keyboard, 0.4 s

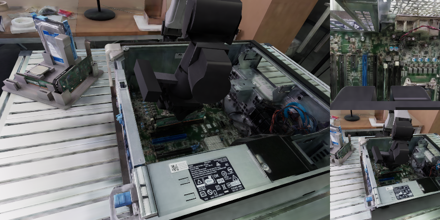R 81 336 308, -24 97 -2, -31 -6 95, 0. Camera 398, 8 71 70, 99 -11 0

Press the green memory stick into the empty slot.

> a1 x1
